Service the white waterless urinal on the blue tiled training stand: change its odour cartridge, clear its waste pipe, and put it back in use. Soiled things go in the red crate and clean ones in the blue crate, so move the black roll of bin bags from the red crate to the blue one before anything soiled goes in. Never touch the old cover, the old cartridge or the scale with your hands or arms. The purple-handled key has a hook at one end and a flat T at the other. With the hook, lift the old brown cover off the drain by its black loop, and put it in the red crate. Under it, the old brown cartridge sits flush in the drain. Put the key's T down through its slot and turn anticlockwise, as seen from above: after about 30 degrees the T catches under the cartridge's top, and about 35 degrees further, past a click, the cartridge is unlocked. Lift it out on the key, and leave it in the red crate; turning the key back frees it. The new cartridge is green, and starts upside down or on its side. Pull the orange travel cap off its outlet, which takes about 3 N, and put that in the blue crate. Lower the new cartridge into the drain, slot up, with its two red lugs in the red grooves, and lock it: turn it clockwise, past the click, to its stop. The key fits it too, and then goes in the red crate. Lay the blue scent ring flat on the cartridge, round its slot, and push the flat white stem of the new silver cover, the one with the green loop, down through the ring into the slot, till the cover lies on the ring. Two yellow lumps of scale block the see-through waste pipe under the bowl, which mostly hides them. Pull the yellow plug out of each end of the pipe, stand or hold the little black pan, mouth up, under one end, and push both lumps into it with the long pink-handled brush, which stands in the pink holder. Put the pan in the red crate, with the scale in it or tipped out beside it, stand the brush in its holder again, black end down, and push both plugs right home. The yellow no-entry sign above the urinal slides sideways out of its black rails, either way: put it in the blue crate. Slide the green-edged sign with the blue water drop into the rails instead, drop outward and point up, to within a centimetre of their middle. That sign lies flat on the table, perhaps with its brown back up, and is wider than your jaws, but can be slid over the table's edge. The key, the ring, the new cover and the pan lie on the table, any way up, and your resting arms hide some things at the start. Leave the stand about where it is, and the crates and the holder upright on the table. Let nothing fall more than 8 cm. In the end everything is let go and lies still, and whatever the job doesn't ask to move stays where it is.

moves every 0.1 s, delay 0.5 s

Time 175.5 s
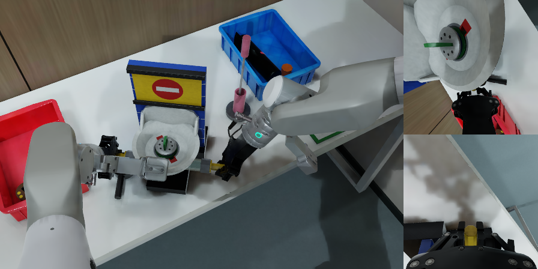C556 R505695360458591499513507599015e598594341 L448694367512583555492556417015e462606262

R497500501 L506500500
R497500501 L506500500
R497500501 L506500500
R497500501 L506500500
R497500501 L506500500
R497500501500500500517 L506500500500502500517
R497500501500500500517 L506500500500502500517
R498501500500500500514 L504500500500501499513
R502502499
R502502499
R502501500
hold
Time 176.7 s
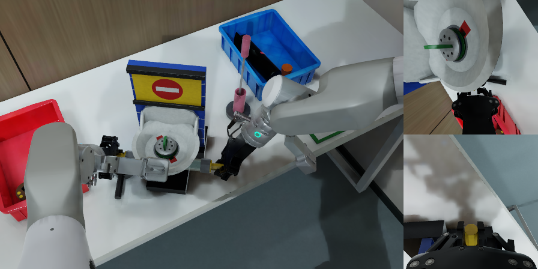C556 R503695360457590499513507599027e597594340 L449694367514583554491556418028e462606262

R505492500 L499491495
R509483500 L498483490
R505464508502500505500 L496465497509497501493
R501451513503500508500 L499452507518496501493
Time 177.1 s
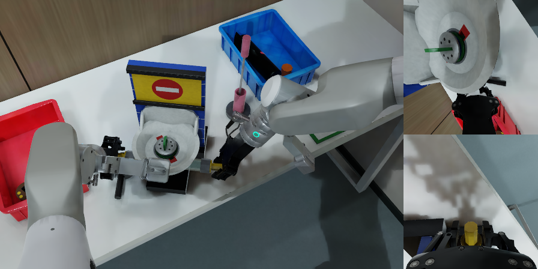C556 R504695360458591499513507599031e599593341 L450694366514583554491556417030e460604260

R498445518504500511500 L503447513523495500486
R494444518504500513500 L504448517525494500490
R495444518504500512500 L507449518526494500487
R494443518504500512500 L507452518526494500491
R494443518504500513496 L506464513520495500488
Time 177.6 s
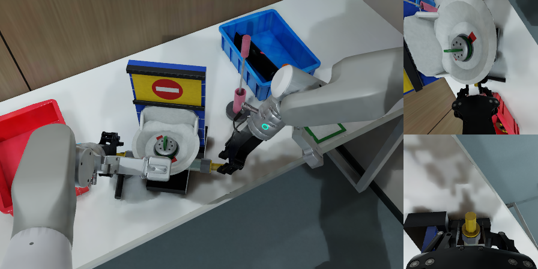C556 R506684362453588500513506599031e605588342 L450682367512575565493566425024e454601253

R494444518504500513500 L505475509513497500494
R496455514503500510500 L501488504506498500500
R497466511502500507500 L500498500e500506497
R498483505501499504500 L500501499e500506497
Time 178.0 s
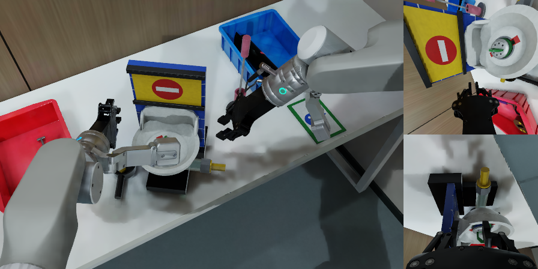C556 R504659370437577506512503599030e616580343 L452657377504541591499591459003e449600243

R499493502e503503500 L499502498
R500498502 L498502498
L498502498
hold
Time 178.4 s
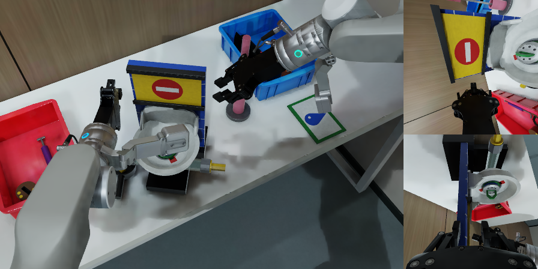C556 R502644375428569508511501599028e622577343 L454652379502533594499595467000e449601241

hold
hold
hold
hold
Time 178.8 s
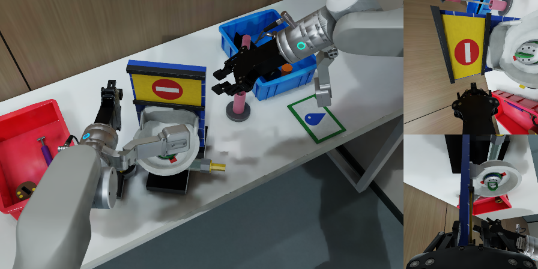C556 R502642376427568508511500599028e623577343 L453652378501533594500594467000e449602241

R499500500 L503499504501501500500
R499501500 L506499508
R498502500 L513500509
R497502499 L517500508
R496502499 L521500503
R497502499 L524500500
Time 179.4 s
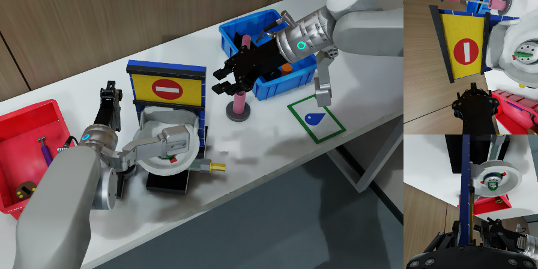C556 R502642376427568508511500599028e622577343 L453652378501532595499595468000e450602241

R497502499501501500500 L524501498
R496502499 L527501498
R496502496 L521501499
R496502498 L517501499
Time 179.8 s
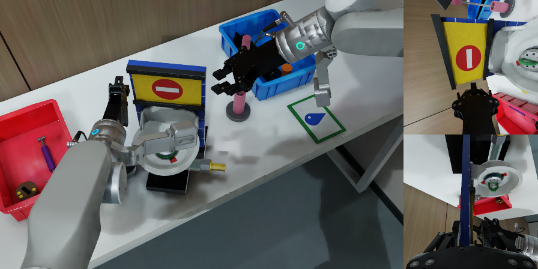C556 R501642376427568508511500599028e622577343 L459652381501532595499595468000e450603243

R497501499500500500473 L511501500
R498501499500500500473 L507501500
R499500499500500501484 L504501501
L504501501
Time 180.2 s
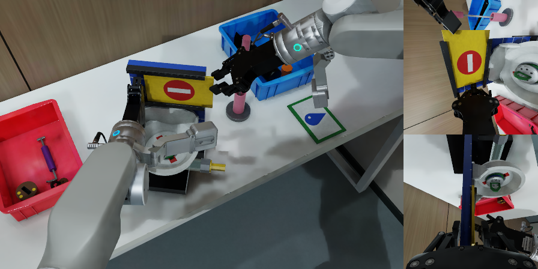C556 R500643376427568509512500599028e621578343 L467652380501532595499595468000e451604243

L504501500
L504501500
L504501501
L504501501
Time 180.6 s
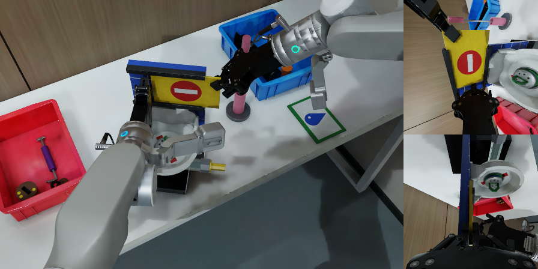C556 R500644376427568509512500599004e621578343 L468652380501532595499595468000e451604243

L504501500
L504501500
L503501500
L504501500
L503501500
L503501500
L503501500
L503501500
L503501500
L503501500
L503501500
R510500499 L499501489
R521500498 L494501478
R533500497 L488506464499492487514
R541500496 L483510455498482474509
R544500495 L484518452496481468514
R543500495 L483523453496481467508
R545506501500501497497 L476531453495483467514
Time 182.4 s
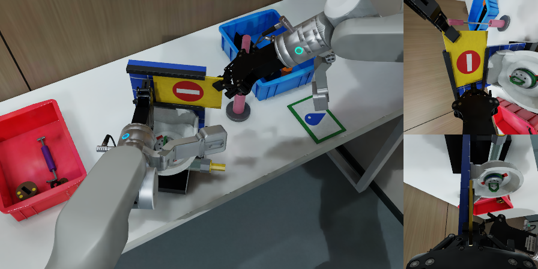C556 R504643375426567509512500599004e626578342 L470652376503532595499595468000e450604239

R548513506501502494497 L472539452493486466510
R550523521499509492497 L466546459493485466511
R548527530497516493497 L466551467493485466507
R547527540498522495497e517514493 L470558483493484466505
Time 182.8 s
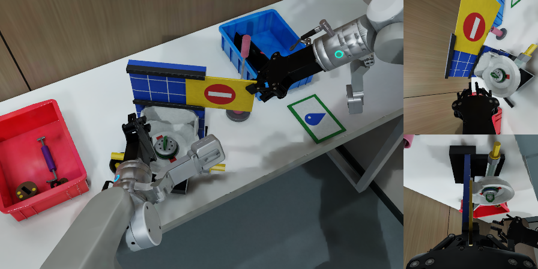C556 R522644373427567509512499599004e642578339 L465660356496538592555578470017e447607223

R545528544497524496497e513516495 L471561496493482467500
R532524551501522496497 L483550504495486474500e513531515
R521521558506521494497 L486538504496489482500e512527512
R506517560511517493497 L491520501497493491500
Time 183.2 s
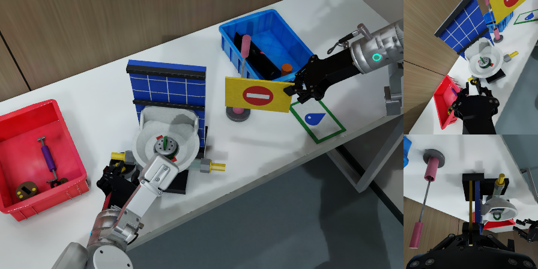C556 R542652383435574520528498596004e651580335 L456679342501548588591535479030e449611216

R497515561514514493497 L493507499498497499500
R491513561515512492497 L493500499
R488513561515511491497 L494499499
R486515560515510491497 L494499499
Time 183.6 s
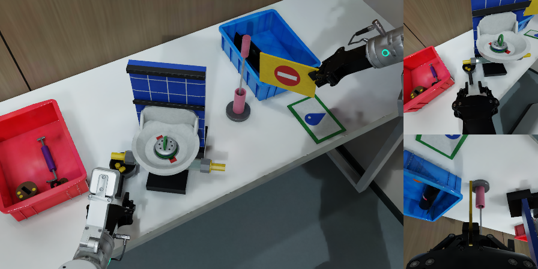C556 R554661403449576540555493583004e649584336 L450696343504553585600502494031e452618218

R488519557515510491497 L494499499
R493534539511507493497 L495499499
R496547522506504495497 L495499499
R502550508501502497497 L497499499
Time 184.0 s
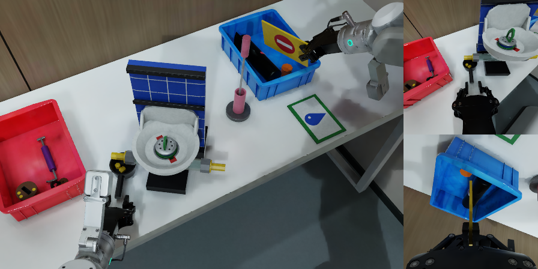C556 R550666433469567568568466565004e628591342 L450698343503554584600500496031e453621220

R502543501
R504528500
R502516499
R502505501500500499514
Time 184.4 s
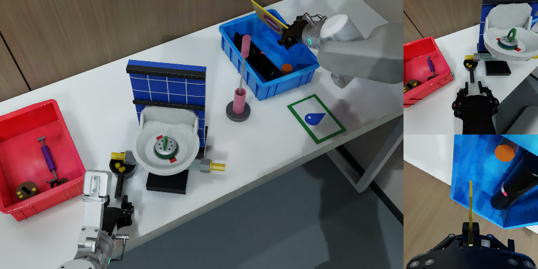C556 R546680447480558579570452553004e607603341 L449698343502554584600501497031e453621219

R501502501500500499512
R501500501500500500509
hold
hold
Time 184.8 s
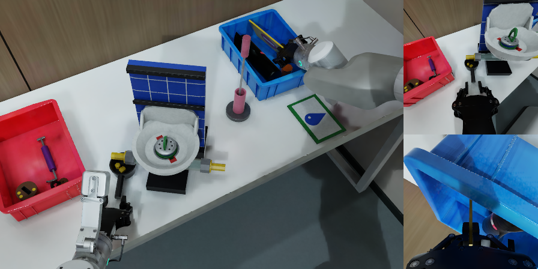C556 R547690447481559579570452553005e598612336 L449698343502554584600501497031e453621219

R502500501
hold
hold
hold
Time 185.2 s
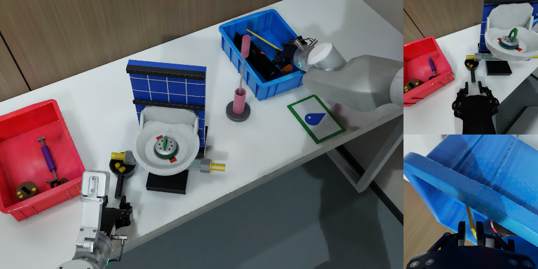C556 R546690447480559579570452553014e597613336 L449698343502554584600501497031e453620219

hold
hold
L500503504
L500506509
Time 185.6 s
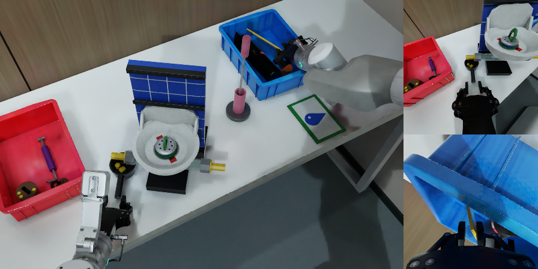C556 R547690448481559579570452553014e597613336 L449698343502554584600501497031e453621220

L503509514
L504511517
L503509514
L503507511
L502504506501501499468
L503502502501501499468
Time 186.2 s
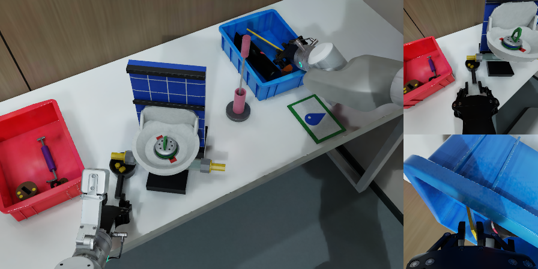C556 R547690448481559579570452553014e597613336 L448700346501554584600501498031e454622222

L500501500500500500481
L501501500500500500487
L501501500500500500487
L501501500500500500487
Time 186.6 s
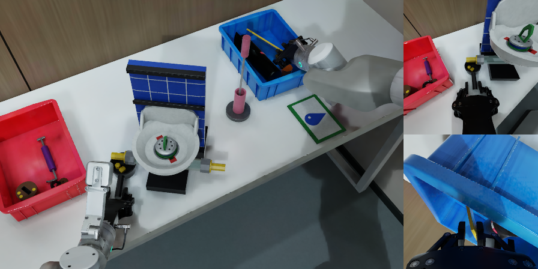C556 R547690448481559579570452553014e597613336 L449703350503554584600500497019e456625227

hold
hold
hold
hold
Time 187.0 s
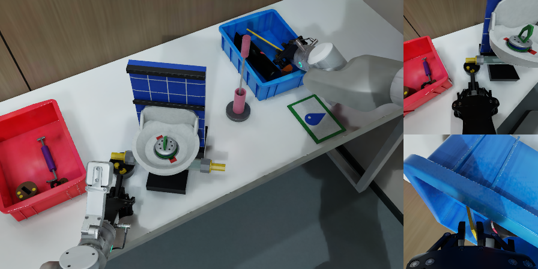C556 R547690448481559579570452553014e597613336 L449703350502554584600500497013e456625227

hold
hold
hold
hold
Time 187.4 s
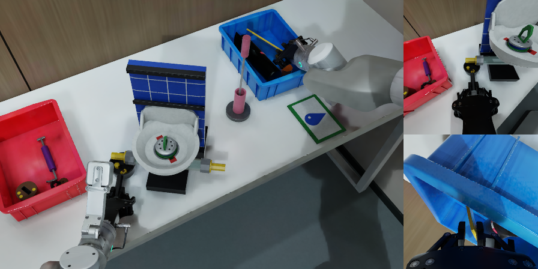C556 R547690448481559579570452553014e597613336 L449703350502554584600500497013e456625227

R501496495 L500499495
R502492490 L500497489
R504476488 L498497477
R503464484 L497498469
R505450482498501503508 L496490470
R506444478496502506508 L497480476
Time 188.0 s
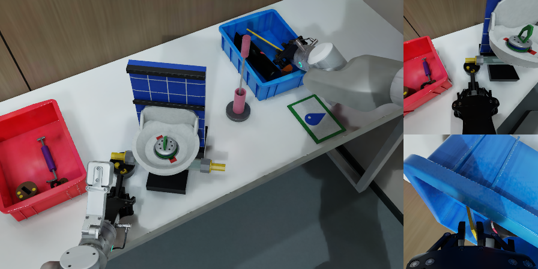C556 R547690446481559579570452553014e602610338 L450702349503554584600500497013e455624225

R513480470492506512523 L496460484507500502490
R518523460487509518519 L494447488513499504490
R520552461484509518522 L477457505510492500490
R517557469484508519513 L462470523507485496490
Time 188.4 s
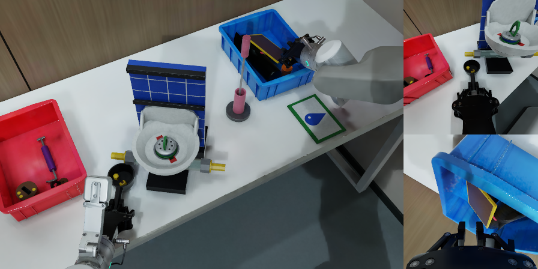C556 R550679439482561577570453553017e615602342 L449701340503554584600500497013e453620217

R508548486488506515508 L456480537503483494490
R504539501491506509500 L456488543500483492490
R498518505496503505500 L455489546498483492490e509518542
R499504502 L456490546495483493490e511515549
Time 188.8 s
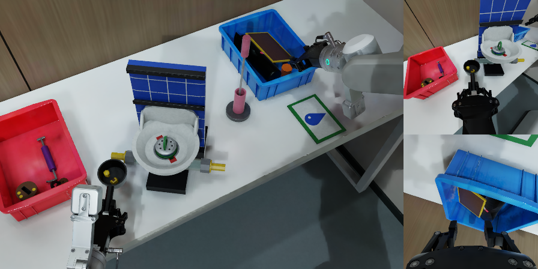C556 R556685424473569567585484550045e630600341 L443683338495542591600500506013e451616212

R500498502 L456490545489485497490
R500498502 L458488545483488501490
R500498502 L469502536487493503490
R500498501 L483522526492497503490
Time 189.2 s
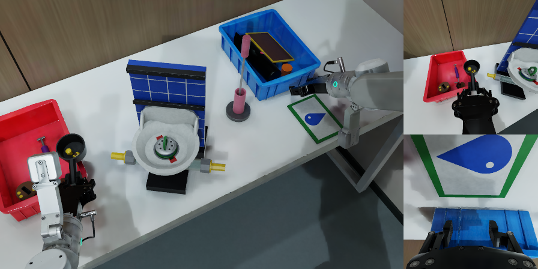C556 R557698422469573561589500546049e632606340 L426680352479545587596492528013e453618223

L493536509495499501490
L499531505
L498521500
L500511501
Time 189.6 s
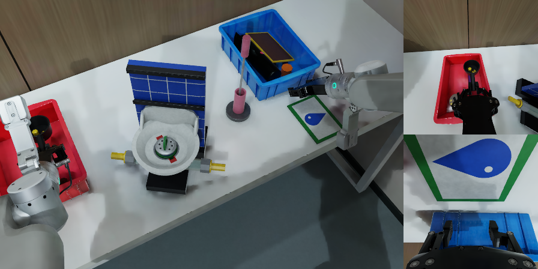C556 R557698422468573561589500546049e631607340 L410681367465561571589498545013e459620245

L499502502500500500514
L499499502500500500510
L499498501500500501507
L500498501
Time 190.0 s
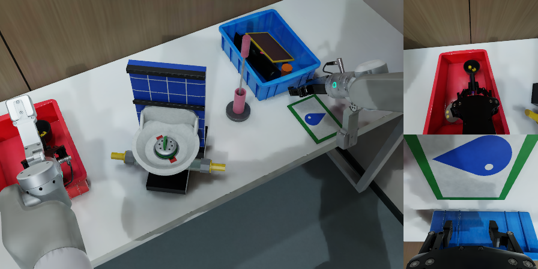C556 R557698422468572561589500546049e631607340 L408695369464564568589501546013e467620259

L500498501
L498499499
L498499499
hold
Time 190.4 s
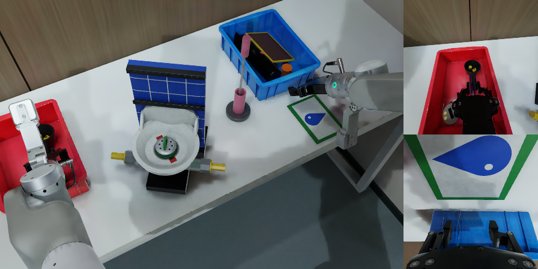C556 R557698422468572561589500546049e631607340 L408696369464564568589501546023e469620262

hold
hold
hold
R500510500
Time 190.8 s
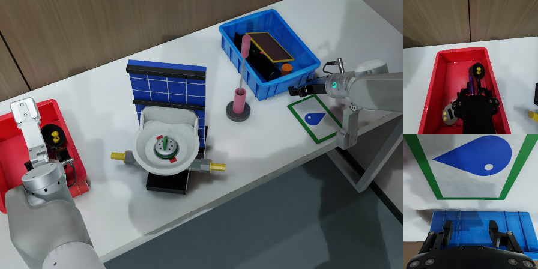C556 R557698422468572561589500546049e631607340 L408695370464564568589501546023e469620262

R500521501
R499522499
R500517498
R501508495
R503504492
R507502486
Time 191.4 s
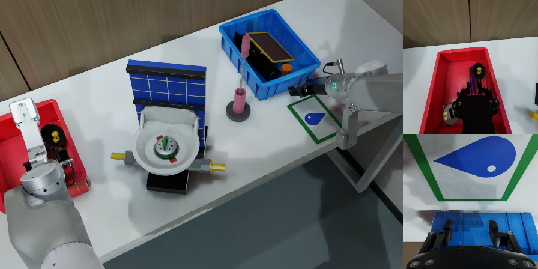C556 R557701423468572562589501545049e630608340 L408695370464564568589502546023e469620262

R511502481
R512502476
R513503474
R510503479
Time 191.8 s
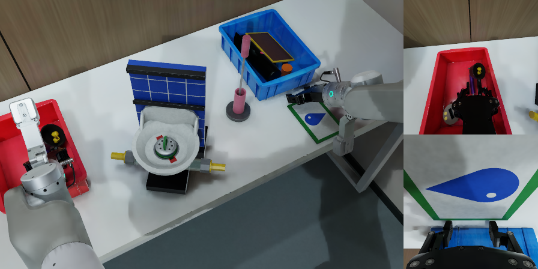C556 R557705421468572562589501546049e630610339 L408695370464564568589502546023e469620262

R508503484
R504503491
R502503496
R501502498
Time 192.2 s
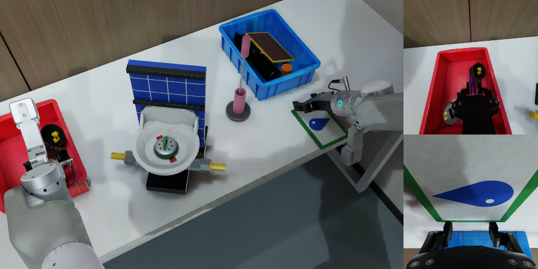C556 R562705412468572562589500545049e637609338 L408695370464564568589502546023e469620262

R501502498
R501502499
R501502499
R501502499
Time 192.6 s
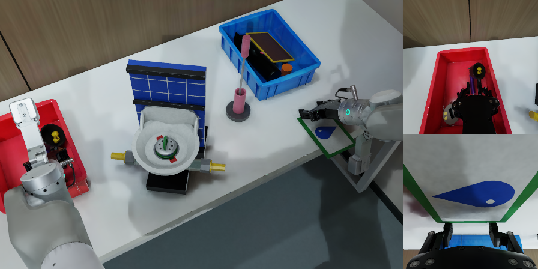C556 R564705410468572562589501545049e640608337 L408695370464564568589502546023e468620260

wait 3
R499494502 L502490497
R498487504 L504480494
R503473494498502506500 L505468488
R508462484496504512500 L507459485
R517469472493506523493 L515452483503505499500
R520479463491508533493 L523452482506509499500
R528493457489509534490 L536464480511517499500
R525497457489509533493 L548475480515525499500
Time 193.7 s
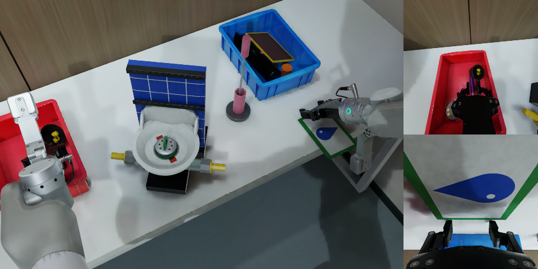C556 R564701408467573560589504545049e645606335 L409687368463564567589502546023e462619252

R525503459489509533491 L551484477516528499500
R524506459489508533494 L551485477516529499500
R523513462489508532492 L552486477516529499500
R522518466490509532494 L551485478516529498500e503506484
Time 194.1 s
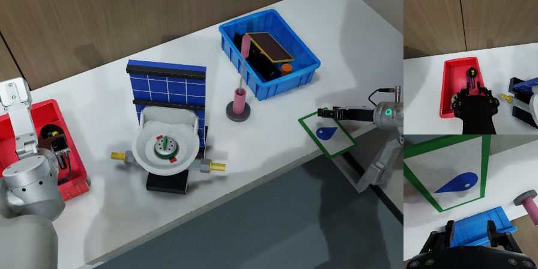C556 R572692394444561556582547533042e662602326 L420667362475557579595497532023e452615234

R512528478492511532494 L552485479516528498500e504510494
R504536488493512532500e472565491 L550484481517527498500
R496532500497510525500e469563486 L541488485513521499500
R497530509499510517500 L529492490508514499500
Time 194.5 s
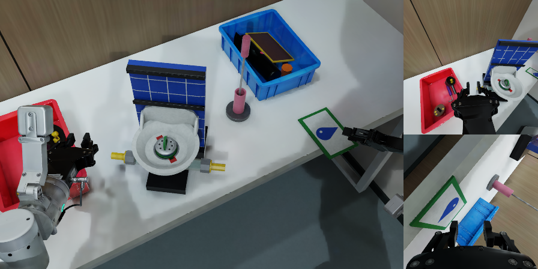C556 R580692378425535557550586513032e669607318 L443657354515534593599493487023e449613219

R496515509500506509500 L515497495504508499500
R497505502 L504500500
R501498503
R500497503
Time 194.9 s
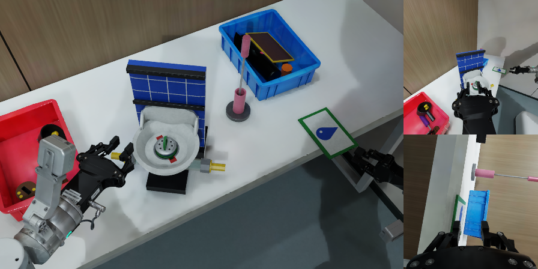C556 R583703372426506566508600500027e663623316 L464650346551512585586499449023e450616217

R500498503
R500498502
R500498502
hold
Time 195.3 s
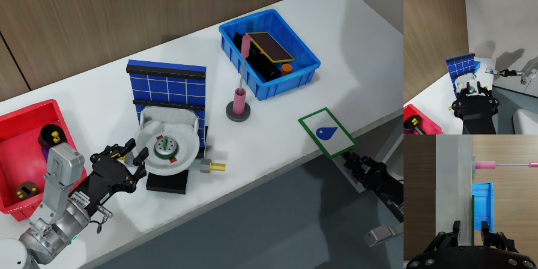C556 R582707374429501570500600499027e656633313 L468649345557509582582500443023e451617218

hold
R496499504
R492499508
R487500512
R485500515
R487499513
R491498510e496506497
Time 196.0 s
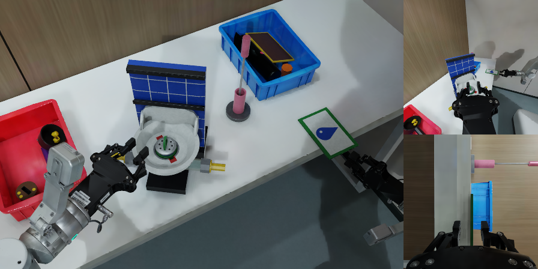C556 R581707375429500570500600500027e655633313 L468649345557509582582500443023e451617218

R495500506500500500473e499505496
R500502502500500500473
R500502499500500500485
hold
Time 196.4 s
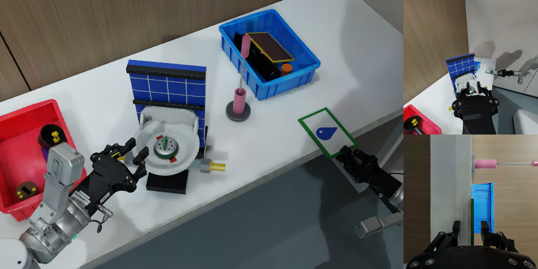C556 R576706380429500570500600500027e653634314 L468649345557509582582500443023e451617219

hold
hold
hold
hold
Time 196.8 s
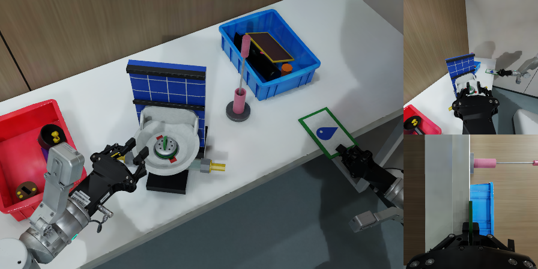C556 R575706381429500570500600500004e654634314 L468649345557509582582500443023e451617219

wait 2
R500490500
R500479500
R492465500506496496497
R482457499513493492497
R475460498518490488497
R472467497521488486497
R472470498522488486497
R473471498522488485497
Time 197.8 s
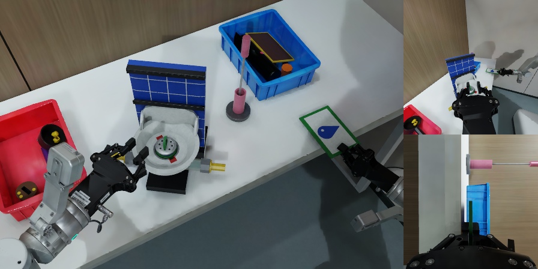C556 R574699380427500569503600503004e656631315 L468649345557509582582500443023e451617219

R473471498521488485497
R474470499521488486497
R474470498522488486497e503482508
R475471499523488485497e503482507
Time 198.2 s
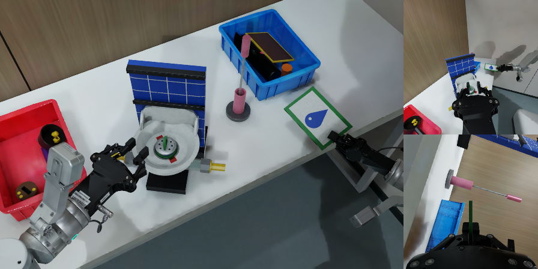C556 R561684378415497553521590538004e659621320 L468649345557509582582500443023e451617219

R475470500522488486497
R474469500522488486497
R473470498522488486497
R473469498522488486497
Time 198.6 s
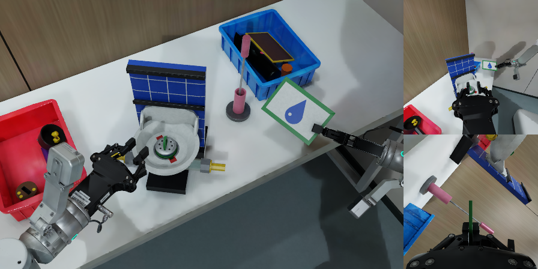C556 R549674375407504535529567569004e659613325 L468649345557509582582500443023e451617219

R472468498522488486497
R471467499522488486497
R475472498517491489497
R480477498513493493497
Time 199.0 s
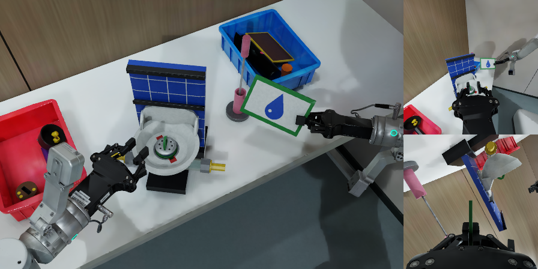C556 R538664374403516520525534591004e659606328 L468649345557509582582500443023e451617219

R490488499507496497497
R497495500
hold
hold
